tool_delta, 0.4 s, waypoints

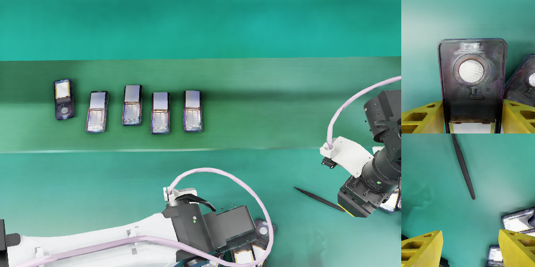R 301 642 197, 1 100 0, 70 0 72, 50. L -29 707 115, -7 98 17, 99 4 16, 46. Camera 763, 0 89 45, 100 0 0

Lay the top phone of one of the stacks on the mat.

R500500500500500500501 L524462516495500510484
